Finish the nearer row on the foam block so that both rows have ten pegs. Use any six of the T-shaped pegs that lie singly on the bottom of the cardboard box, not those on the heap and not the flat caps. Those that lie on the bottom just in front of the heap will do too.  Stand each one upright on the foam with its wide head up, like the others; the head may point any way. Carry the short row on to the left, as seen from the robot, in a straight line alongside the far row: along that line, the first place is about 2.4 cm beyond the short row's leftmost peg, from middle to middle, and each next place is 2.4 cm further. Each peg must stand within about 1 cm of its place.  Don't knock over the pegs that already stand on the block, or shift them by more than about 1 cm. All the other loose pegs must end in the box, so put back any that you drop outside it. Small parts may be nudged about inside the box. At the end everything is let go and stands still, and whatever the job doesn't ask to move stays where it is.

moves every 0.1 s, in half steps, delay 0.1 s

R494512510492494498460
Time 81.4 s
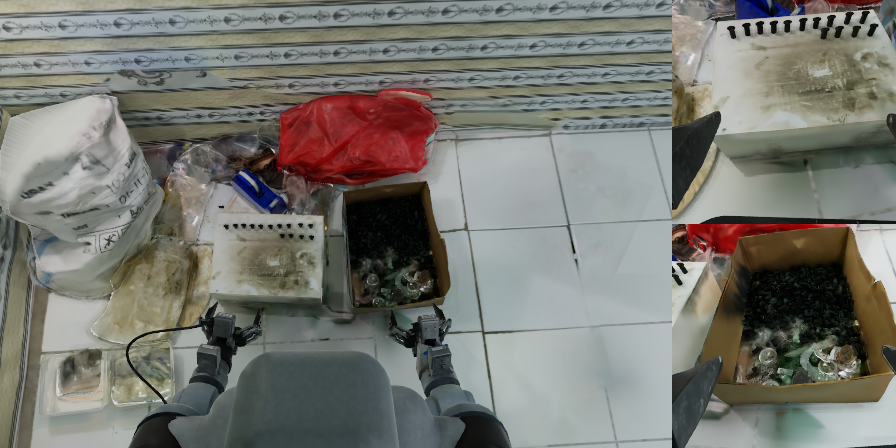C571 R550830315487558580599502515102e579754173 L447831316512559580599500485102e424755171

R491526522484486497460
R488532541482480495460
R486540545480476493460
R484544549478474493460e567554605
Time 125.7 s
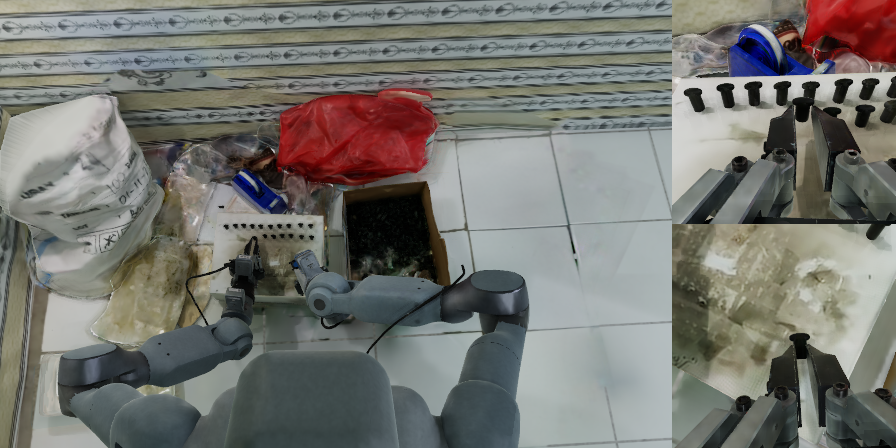C571 R484859340480591537588500548008e584759299 L450857366508535593600500491012e390765264

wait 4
R500508498 L501514514
R500518498 L503530528
R500520498 L499530524
R500520498 L491524512e519524483
R500512498 L490520502e513520475
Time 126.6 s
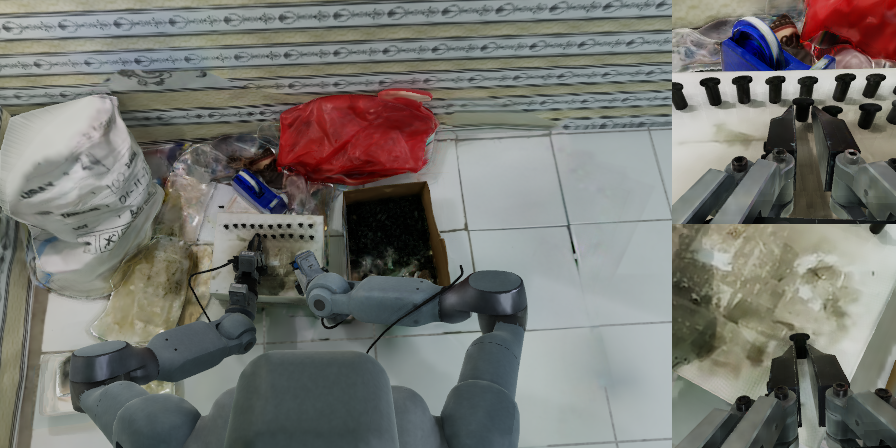C571 R484862340480591537588500548008e583759299 L451861369508535593600500491012e394768265

R500508498 L492518498
R500504498500500500511 L496508500502500500514
R500502498500500500511 L498504500502500500507
R500502498500500500508 L498506496500500502505
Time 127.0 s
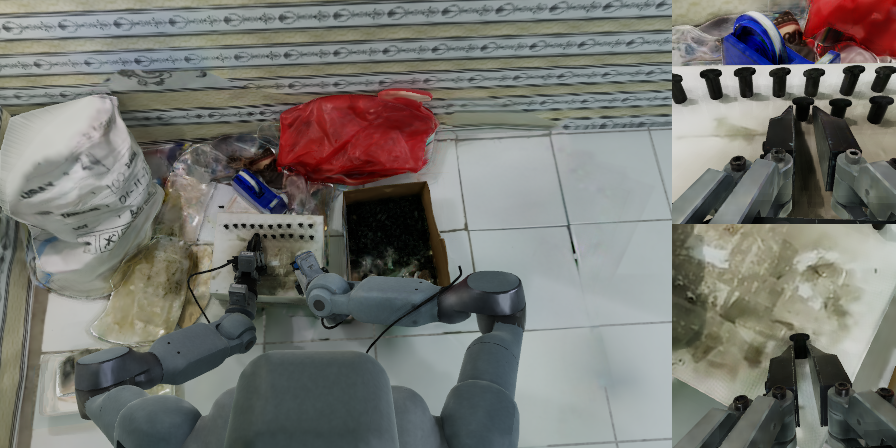C571 R484863340480591537588500548013e583760299 L451863370508534594600499492016e395771263

L498502498
hold
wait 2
R500482498 L497492488
R500464496 L495482476
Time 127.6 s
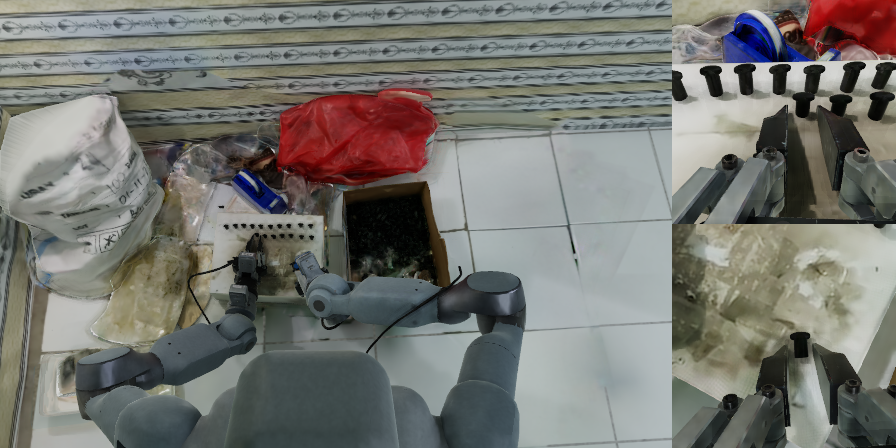C571 R485863340480591537588500548018e583760298 L450863369507534594600500492019e395770262

R510458504498512502500 L507484470486496495500
R523460513498524504500 L519488471471490489500e473484477
R537468518496534504500 L533480480467488488500e479488485
R543474516494536504500 L533480484467486488500
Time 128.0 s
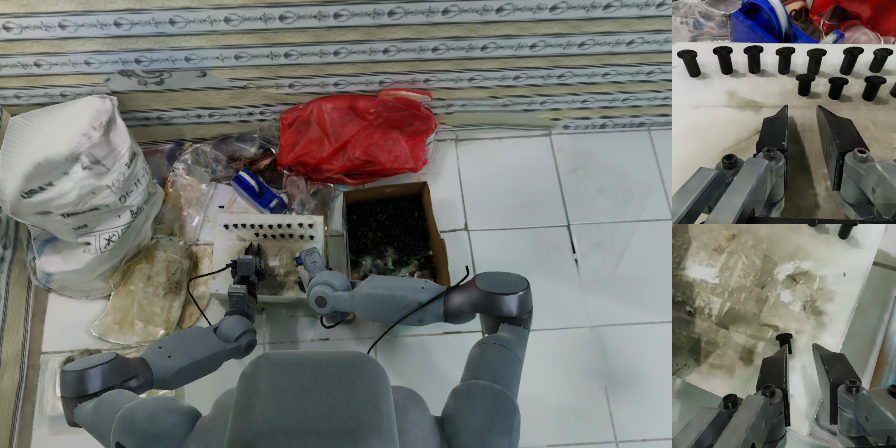C571 R488856341484591538593501537018e586759298 L451862363504547588600497497019e391768260

R547478522494536504500 L537484484467488490500
R553480526494538502500 L539484488468490492500
R557484527494538502500 L540484490468492492500
R557486527496538502500 L542484492467490490500
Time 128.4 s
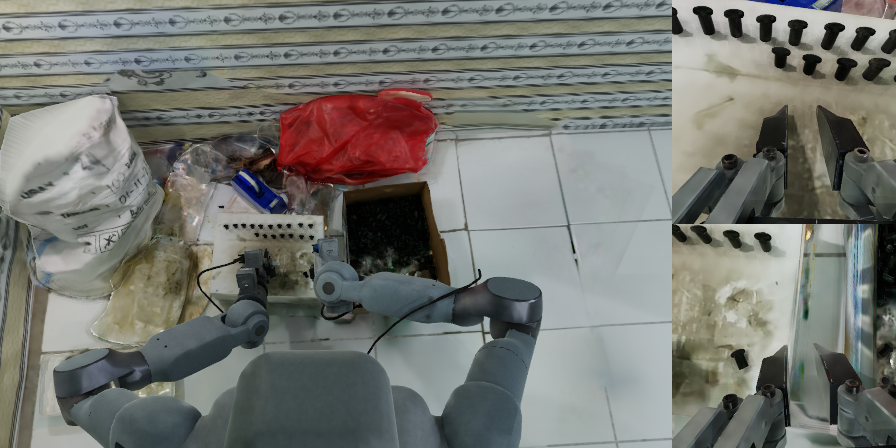C571 R499852345492593537599504511018e590759295 L456862359500568573599492508019e390766261

R561492527496538500500 L544486492467490490500
R561498525494538500500 L546488494467490490500
R563506527494538500500 L542488494468490492500
R563512527494538500500 L540488494468490492500e535518524
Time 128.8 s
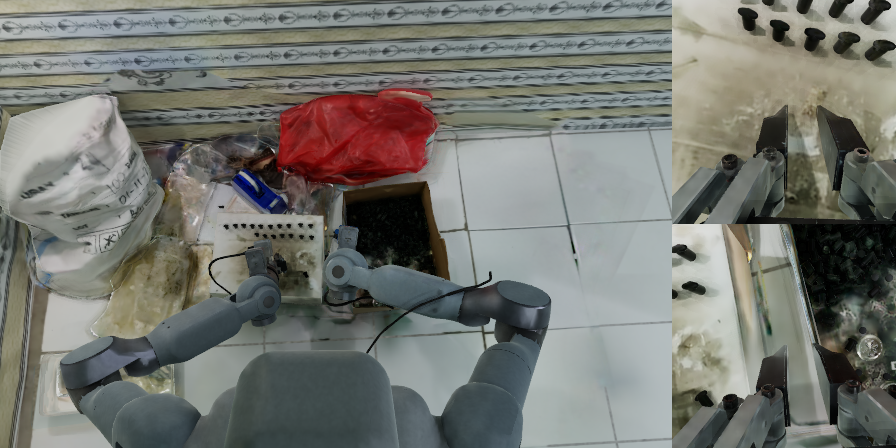C571 R510851350501594535599505484018e592760292 L464862355500585553598489518019e393767266

R561524525494538500500 L538490492468490492500e539520524
R559532525496538498500 L534492490466490492500
R553544522494540498500 L532492493466490492500
R543550520494540500500 L530492495468490494500
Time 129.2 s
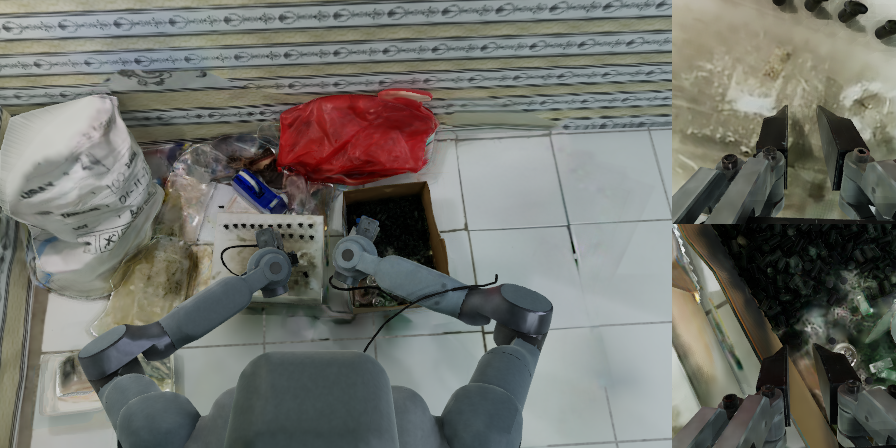C571 R522856355510595530591504458018e592762291 L472861351503595530596489527019e401770272

R541554520496540500500 L528494493468490494500
R539558516496538498500 L530494491466490492500
R533558512494538498500 L524494493466490494500
R527552511496534500500 L520494493470490495500
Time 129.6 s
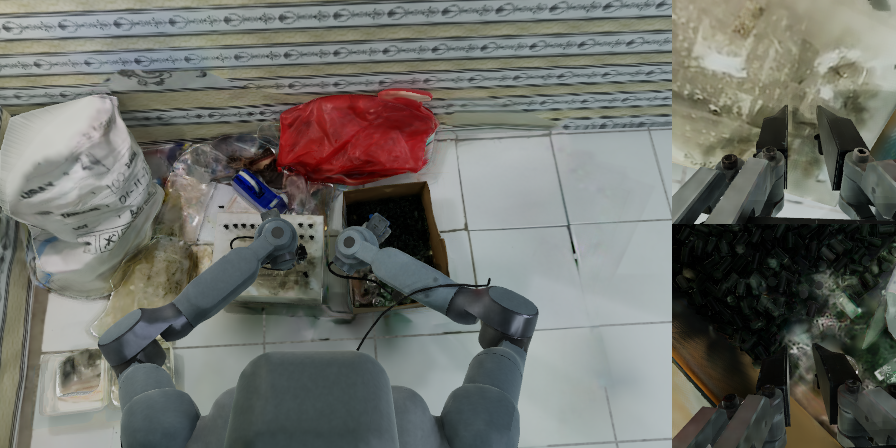C571 R529867358517596523576502435018e586766290 L478860347507600505593492535019e409771280

R520536509498524500500 L512496497480492497500e510474546
R516530503498522500500 L510498498482494497500e500466548
R510526506498522500500 L502498498482494497500
R510526504498520500500 L504498496484494497500
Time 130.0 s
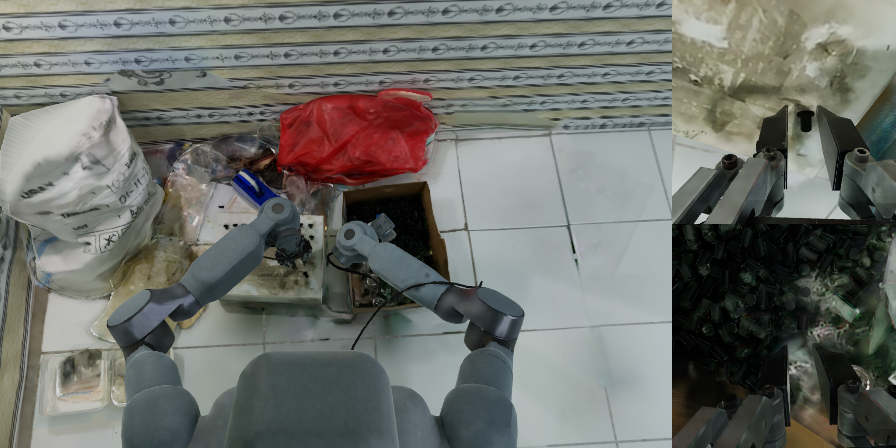C571 R532874360520596518563501423018e580769290 L482859345511599489591495541019e413767288

R510522504498516500500 L506498496486496499500e505476532
R508514502498510500500 L506496500492498498500e498470532
R504510502498510500500e490494510 L500498502492496500500
R504512502500514500500e489494513 L500500494486494499500
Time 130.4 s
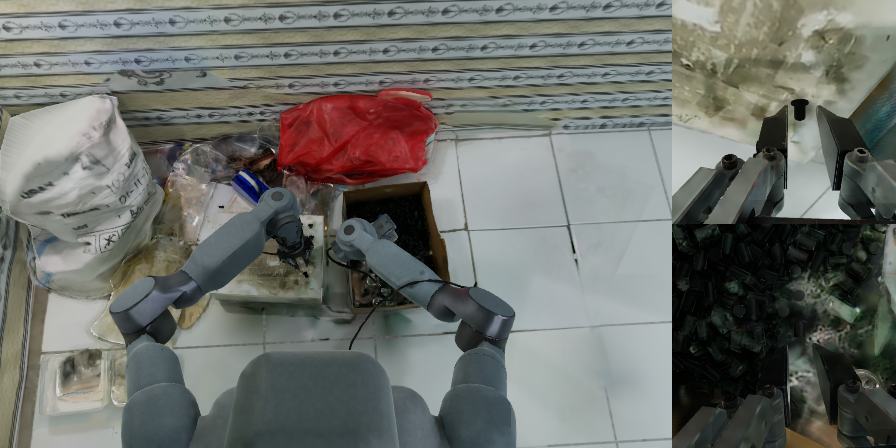C571 R533878360522596515555500417018e576770290 L483858344513597480590497544019e414764294

R506510508500514500500 L504498494484494497500
R506512506500514500500 L504496498486492495500e511486520
R504508508500512500500 L502498500490494496500e507486518
R502504504 L496500502
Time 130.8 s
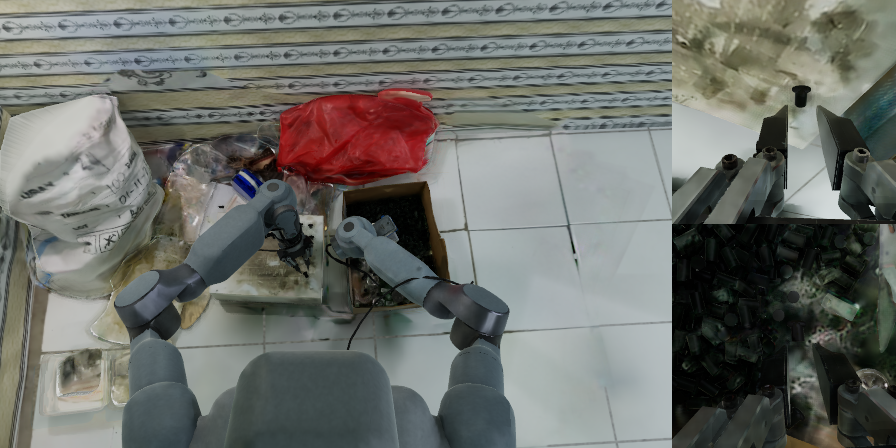C571 R534881360523596512547500412018e574770292 L484858342517594471588499548019e416763296

hold
hold
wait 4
R504514504500492500500 L506512496498502500500
R508528506500484500500 L512526491
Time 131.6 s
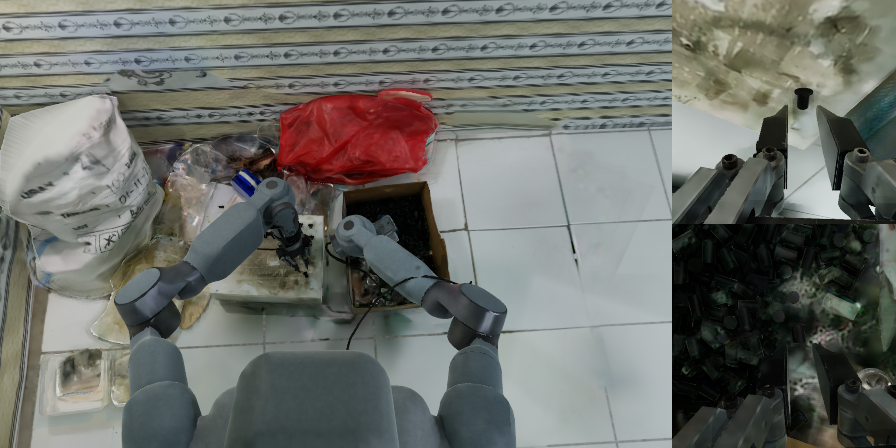C571 R534882361523597512547500412018e573770292 L484858342517594470587500548019e417762297

R512530499500488498500 L510530492
R508526496 L502528492
R502520496 L498518496
R502514496 L500512496
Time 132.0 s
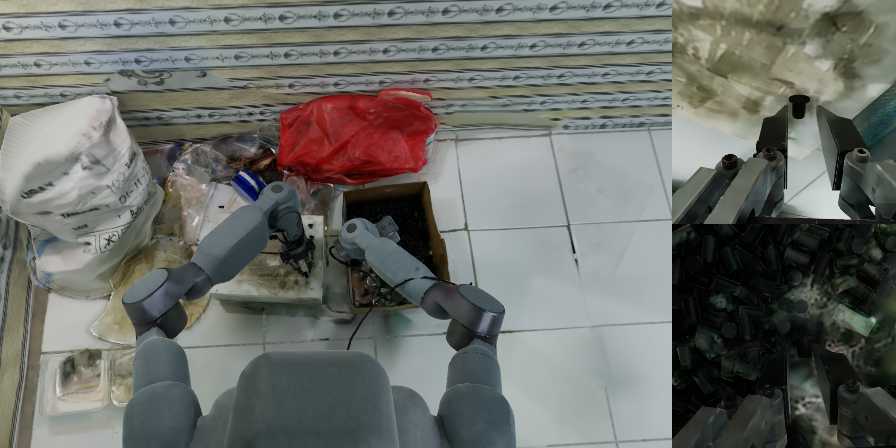C571 R536886362522596514552501415018e572771291 L486863341517594469588500548019e420763297

R502508496498500500489 L500506498500502500488
R500504494498500500489 L500504498500502500488
R498502496500500500493 L498502500502500502493
R498502496
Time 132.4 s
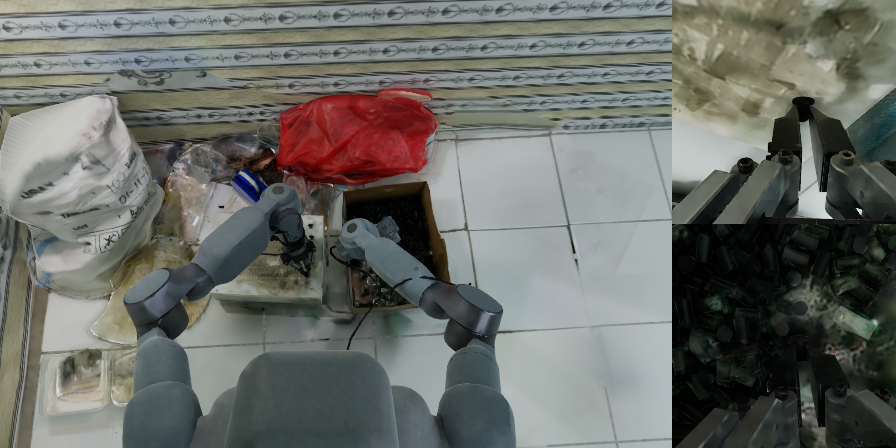C571 R536887362523596514552500414008e571771292 L486864340516594469588500547008e420763297

R498502496
R500502496
R498484496 L498494500
R498466496 L498486500
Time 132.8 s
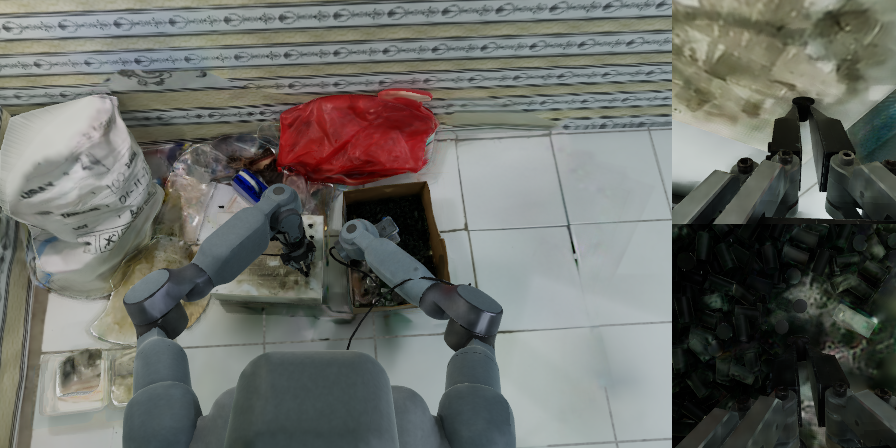C571 R536887362523596514552500414008e572771291 L486864340516594470588500547008e419763297

R492450500500488500500 L492484508514506501500
R484442505500478498500 L489484519528512503500
R478438501500468498500 L483488515534516504500
R474436497500462498500 L484492511534514504500e441480481
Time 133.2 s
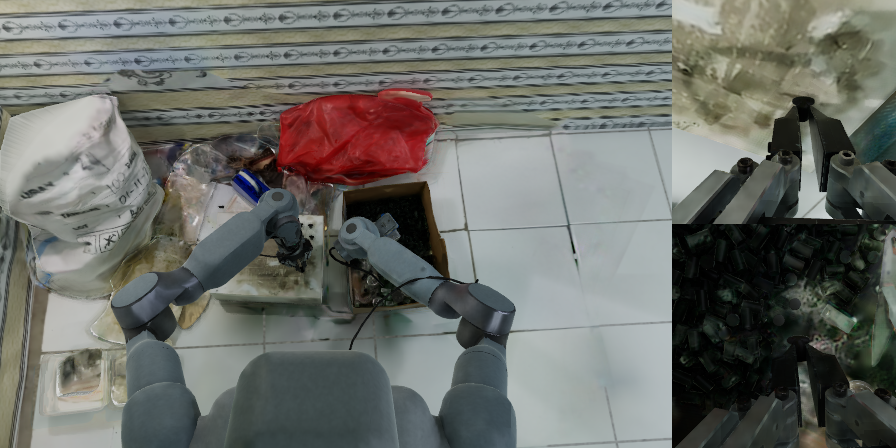C571 R535878360522596515560498420008e578768292 L482862344512597482590497543008e413762294

R474436493500462498500 L477494513536512504500e441480479
R468436494500462498500 L471494517536512504500
R466436492500460498500 L473494513536510504500
R463438490500460500500 L471496511536510504500
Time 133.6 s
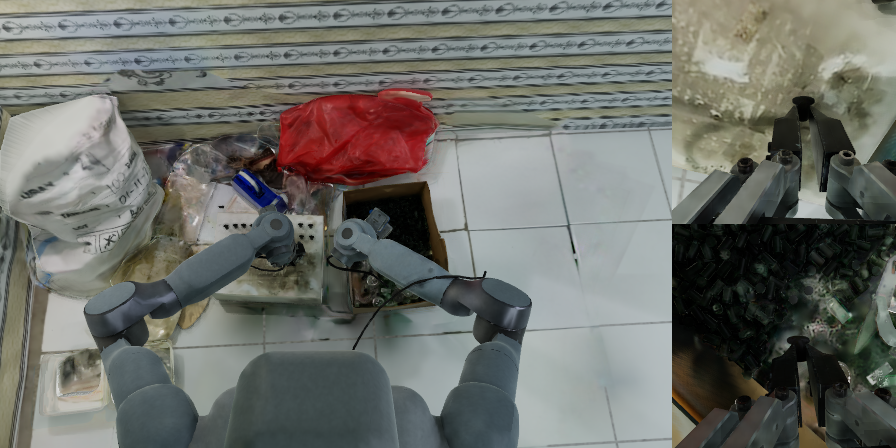C571 R530866359520596519579496439008e584763294 L476861349508599507593490534008e402759289

R459444488500460500500 L471496511534510504500
R457448486502460500500e521464521 L467498514534510506500
R451456482502460502500e513466523 L467498514534510506500
R447464482502460502500 L466500510534508506500
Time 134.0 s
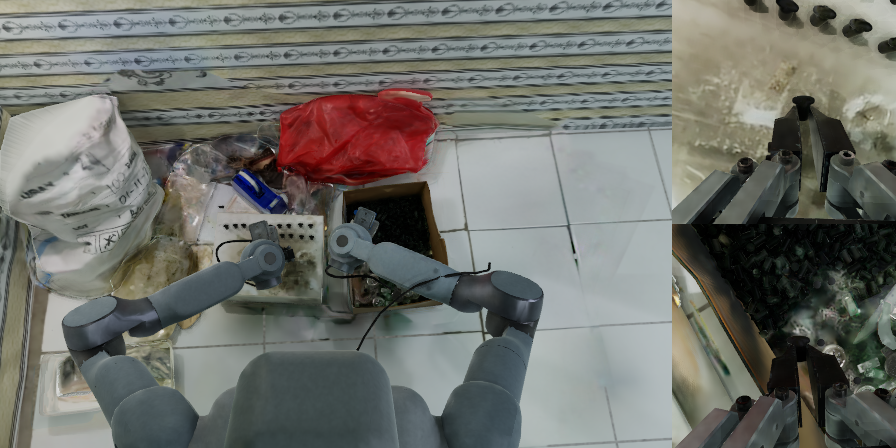C571 R522856356514596524593496463008e588758297 L468860354504594533596487525008e394758282

R441478479500462502500 L465498512534508506500
R439488477500462502500 L464500510534508506500
R437498475500460502500 L463500512534508506500e478506457
R437504475500460502500 L464502510532510506500e482508457
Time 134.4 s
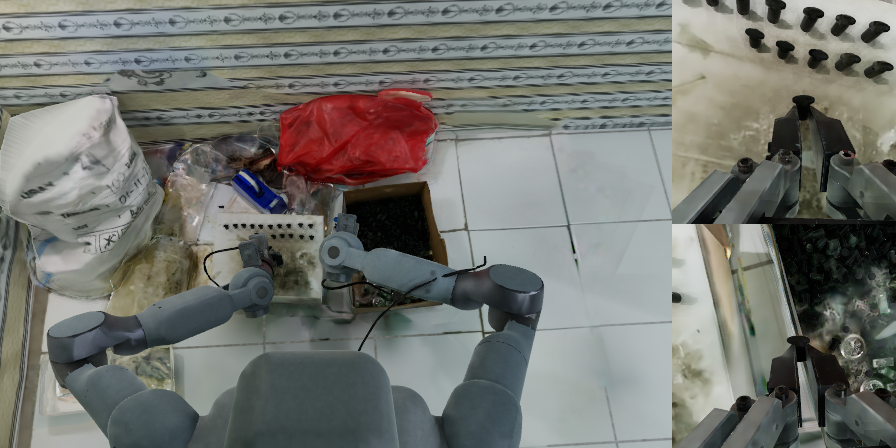C571 R510852351505596526599497490008e588755300 L460859358502582557598487515008e388757276

R439510475500462502500 L463500512534508506500
R439512477500462502500 L457500516534506508500
R443516477500462500500 L458504510532508508500
R453516480500468500500 L465502512528508509500
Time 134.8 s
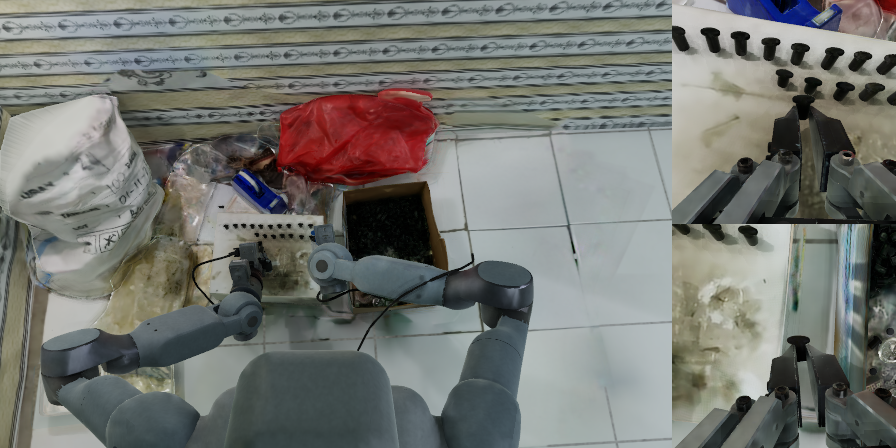C571 R497855346496596526598499518008e584755302 L453858362503565576599489506008e385758269

R471512487500478500500 L472506505518504507500
R478508493500482500500 L478502505518504505500
R478506495500482500500 L484498509520506505500
R478506493500484500500e483482521 L484502505516506505500
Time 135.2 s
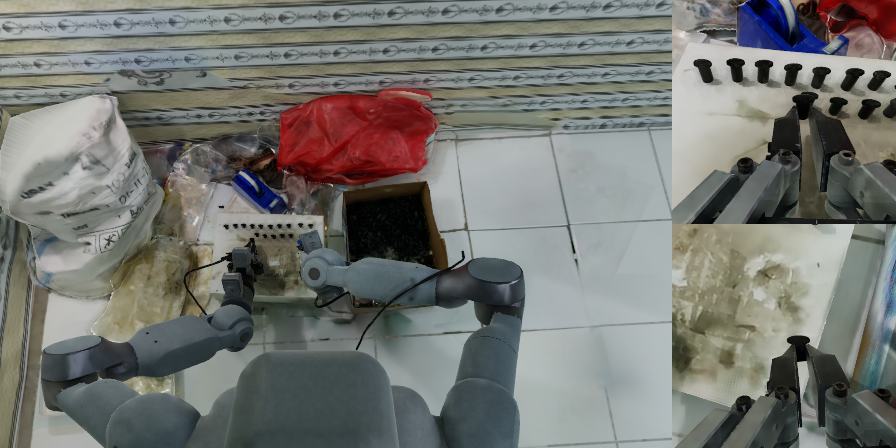C571 R490857342491596525594500534008e581755304 L448857364504552585600493500008e385759266

R484506495500486498500e485480521 L488502505512504503500
R492502500502492498500 L492500502508502502500e503512484
R494504500502494500500 L496500502510504504500e505514482
R492504498500492500500 L494498506514504503500
